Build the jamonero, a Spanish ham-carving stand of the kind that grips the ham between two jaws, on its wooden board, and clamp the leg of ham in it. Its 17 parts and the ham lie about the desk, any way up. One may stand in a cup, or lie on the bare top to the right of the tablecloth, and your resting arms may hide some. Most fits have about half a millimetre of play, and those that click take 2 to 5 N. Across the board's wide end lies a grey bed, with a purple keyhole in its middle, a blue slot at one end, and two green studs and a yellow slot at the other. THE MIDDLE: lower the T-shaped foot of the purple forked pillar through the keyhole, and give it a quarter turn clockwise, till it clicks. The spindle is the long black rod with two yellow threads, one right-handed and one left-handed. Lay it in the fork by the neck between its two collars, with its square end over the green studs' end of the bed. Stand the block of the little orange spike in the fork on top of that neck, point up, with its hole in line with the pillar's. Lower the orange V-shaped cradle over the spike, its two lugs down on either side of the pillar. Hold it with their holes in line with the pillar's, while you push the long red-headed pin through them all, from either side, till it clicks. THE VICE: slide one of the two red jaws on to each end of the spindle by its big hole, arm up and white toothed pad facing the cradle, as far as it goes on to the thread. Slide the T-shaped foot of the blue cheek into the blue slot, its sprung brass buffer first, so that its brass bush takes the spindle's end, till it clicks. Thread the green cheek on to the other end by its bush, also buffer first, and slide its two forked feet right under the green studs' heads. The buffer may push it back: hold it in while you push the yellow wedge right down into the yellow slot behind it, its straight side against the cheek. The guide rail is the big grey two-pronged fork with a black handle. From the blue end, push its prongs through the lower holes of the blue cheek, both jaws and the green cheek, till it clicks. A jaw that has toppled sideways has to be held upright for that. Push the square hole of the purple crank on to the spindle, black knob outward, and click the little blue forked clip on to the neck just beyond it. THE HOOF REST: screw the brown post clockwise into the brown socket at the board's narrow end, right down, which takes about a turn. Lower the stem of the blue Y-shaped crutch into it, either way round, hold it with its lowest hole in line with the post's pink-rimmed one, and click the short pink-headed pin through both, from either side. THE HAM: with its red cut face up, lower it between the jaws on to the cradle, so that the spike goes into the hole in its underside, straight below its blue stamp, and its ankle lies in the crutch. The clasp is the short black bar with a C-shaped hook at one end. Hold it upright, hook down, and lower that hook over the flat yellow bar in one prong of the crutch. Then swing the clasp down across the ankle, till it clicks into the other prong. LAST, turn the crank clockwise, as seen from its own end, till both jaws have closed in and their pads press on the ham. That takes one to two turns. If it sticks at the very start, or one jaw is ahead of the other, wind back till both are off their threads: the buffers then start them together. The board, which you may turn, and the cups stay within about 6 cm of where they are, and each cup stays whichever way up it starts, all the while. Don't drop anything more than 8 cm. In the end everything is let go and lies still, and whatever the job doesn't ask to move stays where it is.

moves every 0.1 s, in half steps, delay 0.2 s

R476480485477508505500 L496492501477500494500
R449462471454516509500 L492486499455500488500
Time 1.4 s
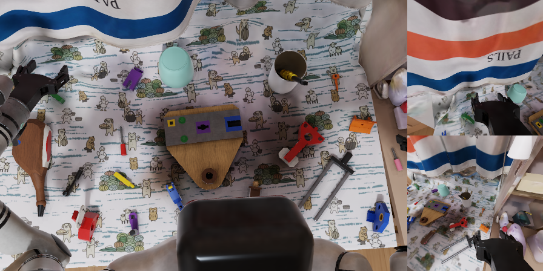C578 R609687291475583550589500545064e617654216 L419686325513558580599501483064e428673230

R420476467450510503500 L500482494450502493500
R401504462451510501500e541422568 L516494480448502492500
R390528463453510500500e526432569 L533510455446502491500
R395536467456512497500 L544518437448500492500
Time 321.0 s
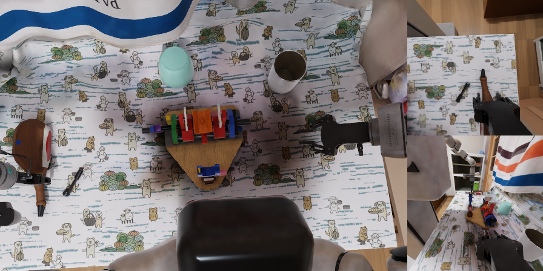C578 R556705291417556503498492600021e618654237 L396733268500600500400500498055e389622224

L499514502
L501510503
L501508503
L499510504
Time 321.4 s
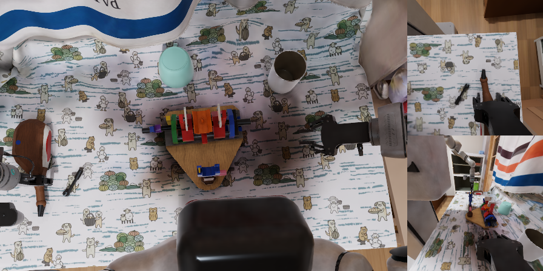C578 R556705291417556503498492600021e618654237 L396736268501600500400501498055e390625224

L499508502500502500460
L501502503500502500460
L501500503500500500460
L499500502500500500469
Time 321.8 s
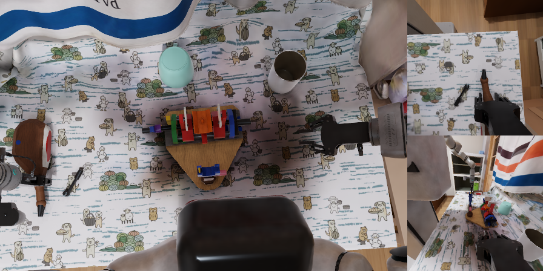C578 R556705291417556503498492600021e618654237 L396737268501600500400501499038e390626224

L499500502500500500469
L499500502500500500469
hold
hold
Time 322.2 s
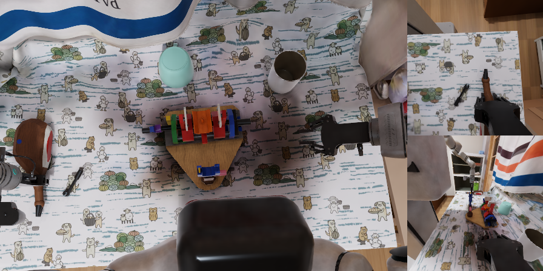C578 R556705291417556503498492600021e618654237 L396737268501600500400501498031e390626224

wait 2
L509492503502498488490
L520484503502496475490
L527480501503490469490
L528482499500490470490
L534486500501490468490
L540486500501490468490
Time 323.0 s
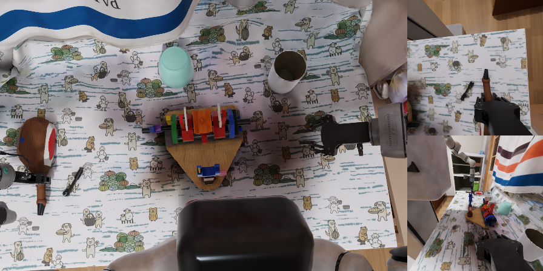C578 R556705291417556503498492600021e618654237 L400735269517599502401517496031e390626223

L540488500501488468490
L544488501503488469490
L548488502503486469490
L551486501503488469490
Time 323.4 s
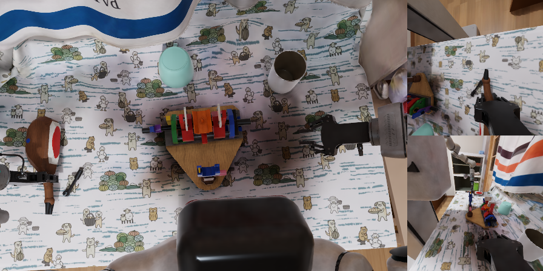C578 R556705291417556503498492600021e618654237 L406732269535594504407535491031e391630222

L551486501504488470490
L554488503506488470490
L556488503506488470490
L559486502507488469490
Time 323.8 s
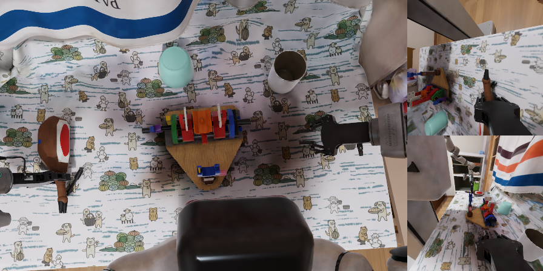C578 R556705291417556503498492600021e618654237 L416730270554583511418555484031e392636220

L559486502507488469490
L560486505507488469490
L562482505509488469490
L562478505509490469490e525544479
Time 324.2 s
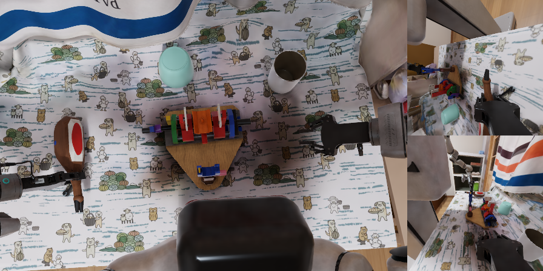C578 R556705291417556503498492600021e618654237 L427728270569570520433572481031e395642217

L560474505509492469490e528544482
L561472503511494470490
L559466502511496470490
L556460505511498470490
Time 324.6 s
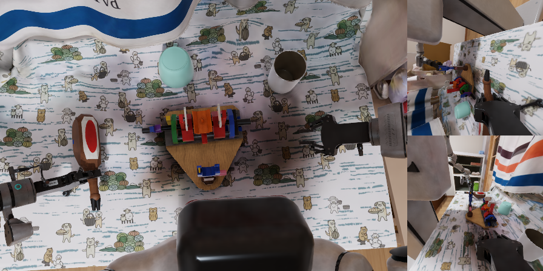C578 R556705291417556503498492600021e618654237 L438724271580553529450585482031e399650215

L551454506511500468490
L549448507514500467490
L530464506509500480490
L513482505503500492490
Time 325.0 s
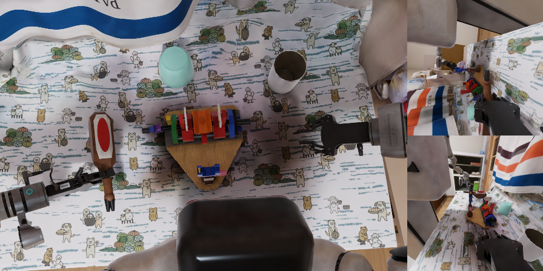C578 R556705291417556503498492600021e618654237 L448717272588534533469594488031e403656215

L501492504
L499494502
L499494502
L499494502
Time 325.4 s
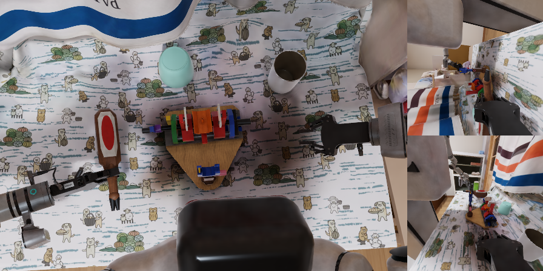C578 R556705291417556503498492600021e618654237 L451714272590528533474596489031e405658216

L499494502
L499494502
L501494503
L501494503
L521458507504500495490
L540424512503502491490
L547410512507502488490
L547418512504500489490
L557422514502500488490
L562428516505502487490
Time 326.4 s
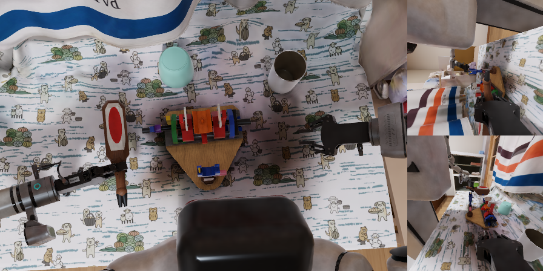C578 R556705291417556503498492600021e618654237 L458703274592523533479597491031e404655209

L570436517505502487490e520520486
L576440519504502484490e527528490
L576454514505502487490
L571466510504502489490
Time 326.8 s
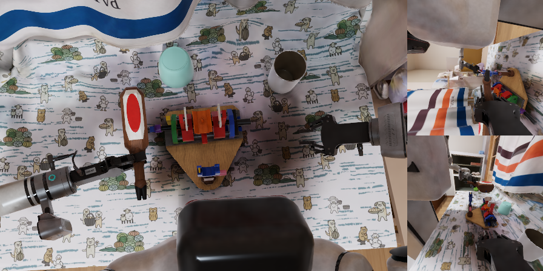C578 R556705291417556503498492600021e618654237 L473688278594514532488599492031e406656205

L549478507503502492490
L551486506503502492490
L563490508503500492490
L571488504501502492490
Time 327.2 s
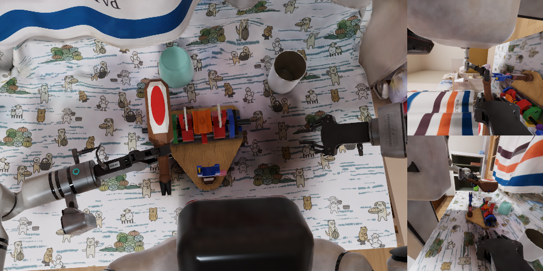C578 R556705291417556503498492600021e618654237 L485683280595507531494600493031e410661205

L557490506500500494490
L547492504502500494490e533526503
L537496503e533524503
L531498503
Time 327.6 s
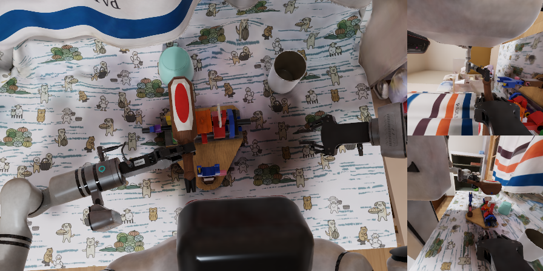C578 R556705291417556503498492600021e618654237 L496683281595504531498600493031e414664205

L525498502501502496490
L521498501
L513496500
L511498500
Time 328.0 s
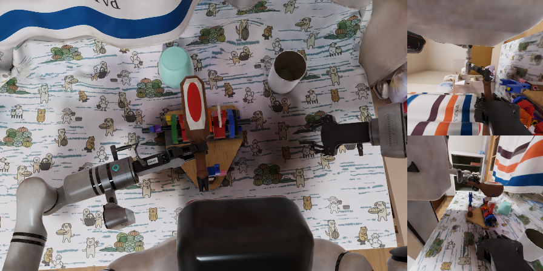C578 R556705291417556503498492600021e618654237 L503684281595502530500600494031e419668206

L510502501
L511504500
L510504501
L506500500
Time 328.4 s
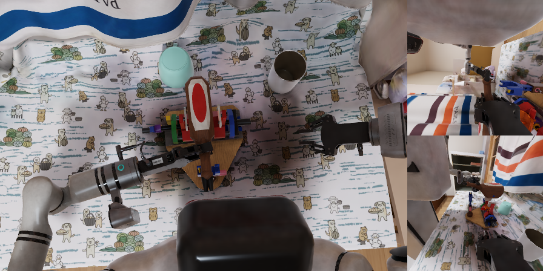C578 R556705291417556503498492600021e618654237 L505685281595502530500600494031e420669207

L504498499
L502496501
L502494501
L500492500
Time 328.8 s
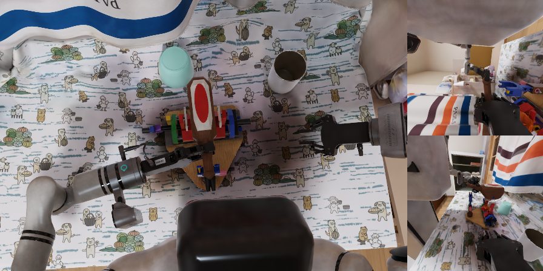C578 R556705291417556503498492600021e618654237 L506686282595502530500600494031e421670207

L501492498
L501494498
L500494500
L500494500
L500494500
L501500498
L502504494501498496490
L504502495
L504502495
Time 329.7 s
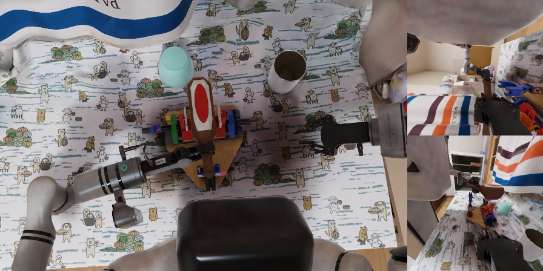C578 R556705291417556503498492600021e618654237 L506687282595502530500600494031e421670207

L501504496
L502504494
L502504494
L501506496
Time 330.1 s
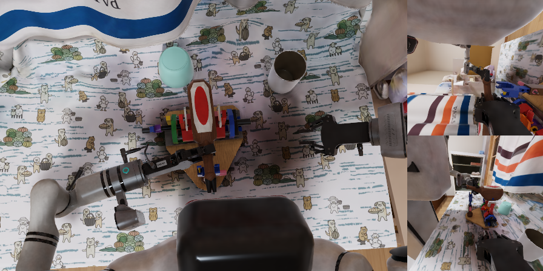C578 R556705291417556503498492600021e618654237 L506688281595501531501600494031e423670206

L501508496
L501506496
L502506494
L502506494
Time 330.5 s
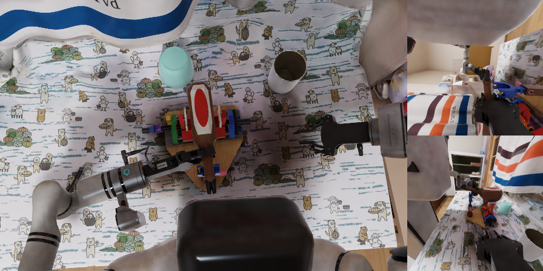C578 R556705291417556503498492600021e618654237 L506691281595501531501600494031e423671206

L503506497
L503506499
L503506499
L503506499
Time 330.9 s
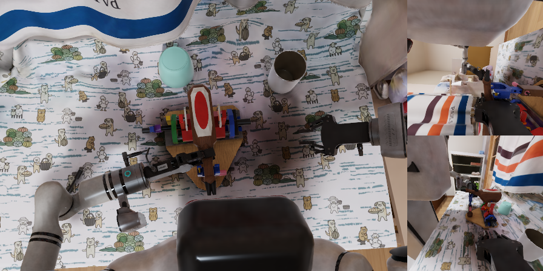C578 R556705291417556503498492600021e618654237 L506694280595501531501600494031e424671206

L503506499
L503502499
L503502499
L503504499
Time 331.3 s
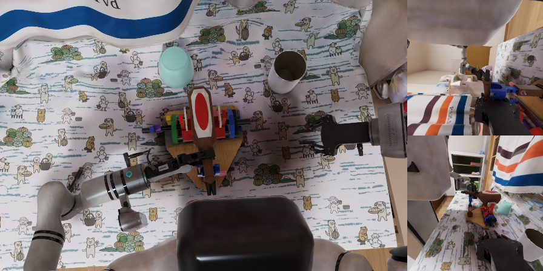C578 R556705291417556503498492600021e618654237 L506696280595501531501600494031e425672207

hold
L501500498
L501504498
L500506500
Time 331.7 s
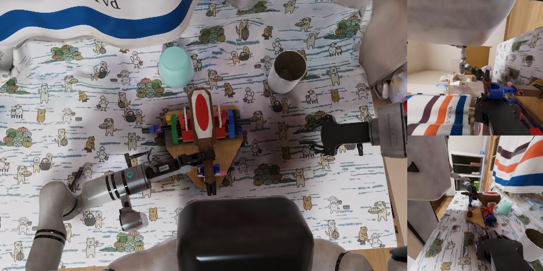C578 R556705291417556503498492600021e618654237 L506698280595501531501600494031e426672208

L502504501
L502506501
L503506499
L503504499
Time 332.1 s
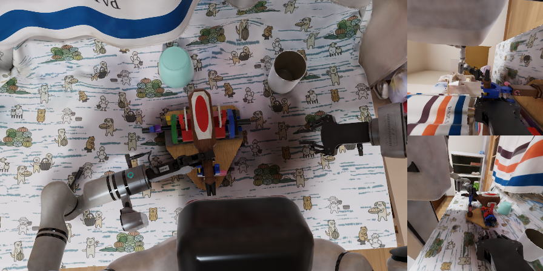C578 R556705291417556503498492600021e618654237 L506700280595501531501600494031e426673209

L502504501
hold
Le492496504
Le491496501
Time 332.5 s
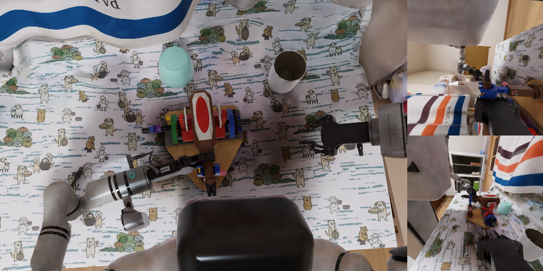C578 R556705291417556503498492600021e618654237 L506702280595500531501600494031e427673210

hold
hold
hold
L499502497
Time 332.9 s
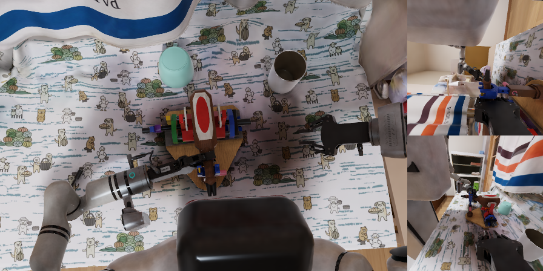C578 R556705291417556503498492600021e618654237 L506702280595500531502600494031e426673211

L499506496504500501490
L499504496504500501517
L501502498502500501517
L501502498500500500515
hold
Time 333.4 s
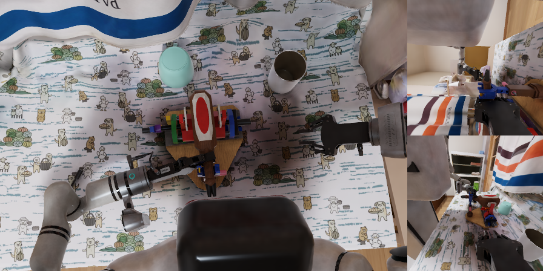C578 R556705291417556503498492600021e618654237 L506702280595500531501600496037e426673211

hold
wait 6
L477500500
L454500498
L441502498499500502500
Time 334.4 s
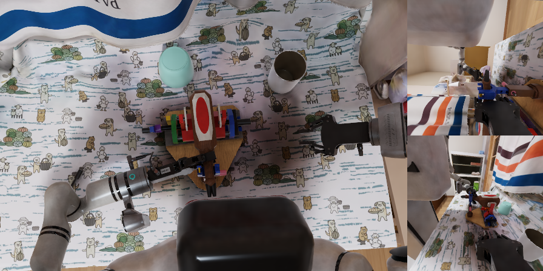C578 R556705291417556503498492600021e618654237 L506703279595500531501600496046e426673211

L439502497497500503500
L443514494473496510500
L446526491452494515500
L445534489448490520500
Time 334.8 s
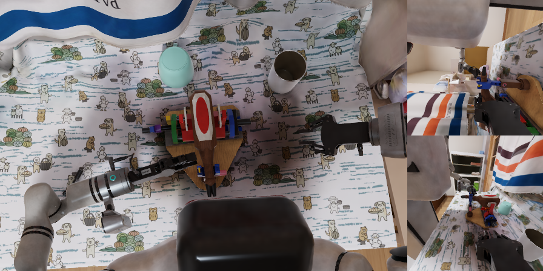C578 R556705291417556503498492600021e618654237 L495703279595503531500600491046e421670211

L443536488448488520500e460460464
L442534485448484520473e463458466
L441532487450482520473
L439530487451480518482
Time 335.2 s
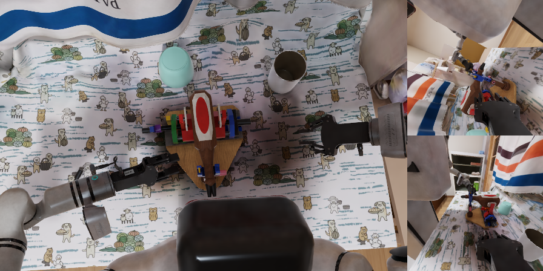C578 R556705291417556503498492600021e618654237 L484709276591525533492588453042e412662204

L439530487451480518500
L439528487452478521500
L436526488454476522500
L435526487457472521500e468444501
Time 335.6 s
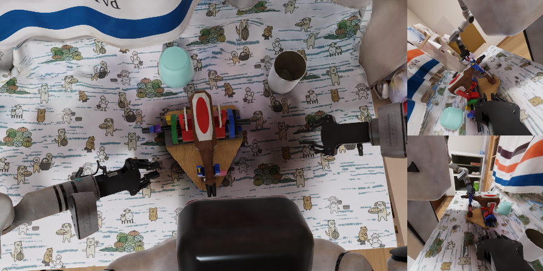C578 R556705291417556503498492600021e618654237 L475714274583545532493566425020e405653201

L435526487457472521500e470446506
L435524487459470519500
L433520491463468521500
L431520490464466523500
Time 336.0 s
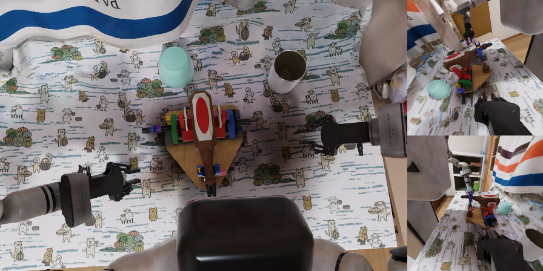C578 R556705291417556503498492600021e618654237 L461720271568568528507532405020e397640202

L429518490464464523500
L427516491468464523500
L426516493470462523500
L424516494474460525500
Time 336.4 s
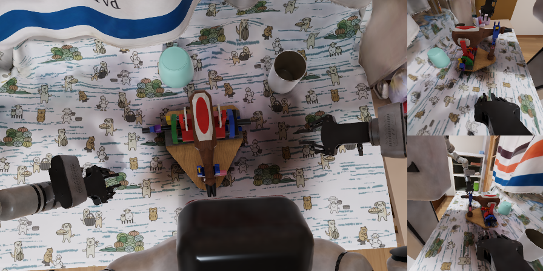C578 R556705291417556503498492600021e618654237 L447724268550584522532506405020e392628207

L423514496476460525500e495476519
L421512495479458524500e497488514
L422512493480456525500
L420512492485456524500
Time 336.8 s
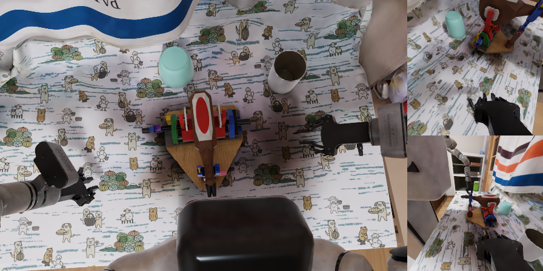C578 R556705291417556503498492600021e618654237 L433728266532593517557495418020e390622212

L417510494489456526500
L451506495492474516500
L487500500498496506500
L503500503
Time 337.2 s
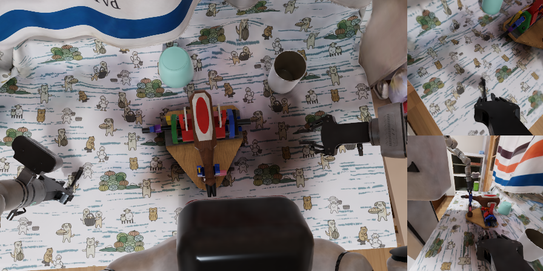C578 R556705291417556503498492600021e618654237 L416730264508599512584500445020e389621214

hold
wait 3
L504516501
L506528502
L508530503
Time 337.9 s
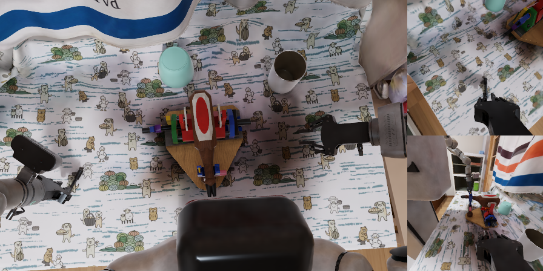C578 R556705291417556503498492600021e618654237 L415731265507599511584500446020e389622215

L507520505
L505518504
L505516504
L503514503
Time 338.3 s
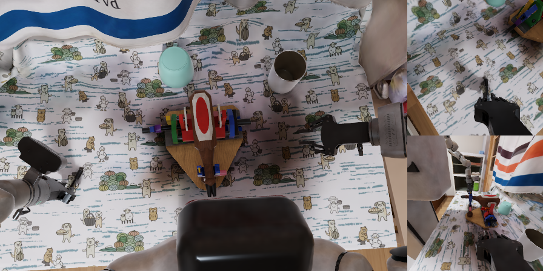C578 R556705291417556503498492600021e618654237 L415736265507599511584500446020e390626215

L503512503
L503514503
L503512503
L503510503
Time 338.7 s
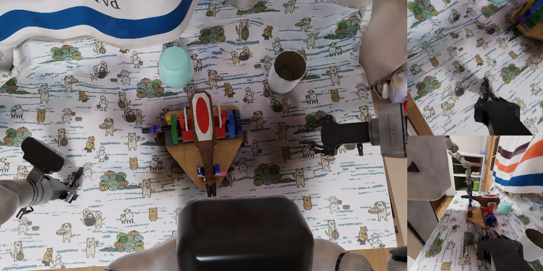C578 R556705291417556503498492600021e618654237 L416739265507599511584500446020e390629216

L501506503500500500479
L502502501500500500479
L502500501500500500489
hold
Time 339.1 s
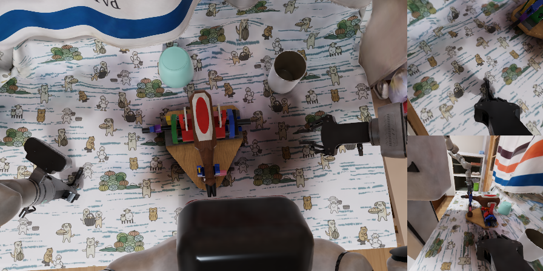C578 R556705291417556503498492600021e618654237 L416741265507599511584500446008e391630216

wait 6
R471466515479512493500
R442432532457524483500
R413420524465518479500 L511470504501506496496
R399428504472510477500 L523442506501510492496
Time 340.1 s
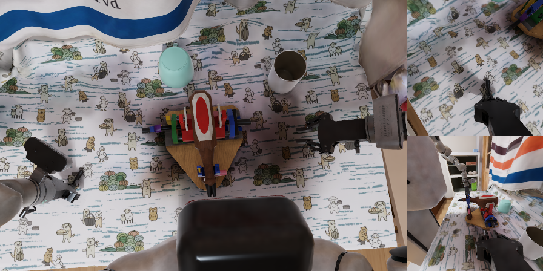C578 R552701293419559502506506600021e618652240 L416741265507599511584500446004e391630216

R386440485480500478500 L556432516503524480496
R382446481488494479500e456476605 L586438520506536470496
R379456469497490480500e435480609 L604438529511538464496
R374462461502484482500 L604438529511538464496
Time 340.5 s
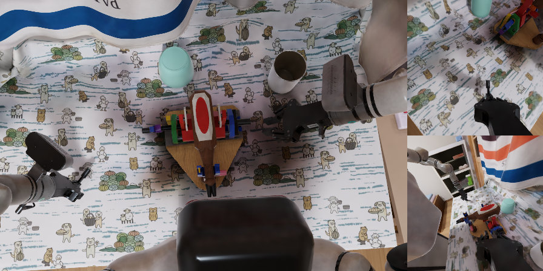C578 R531687293429570494517526595021e616644256 L425730267519598511575493434004e390624217

R373472458514476479500 L602440528513534464496e504528506
R370478460523470477500 L606440525515534463496e506542506
R395494467537462475500 L609440522518534462496
R421506478543460475500 L608438524520534463496
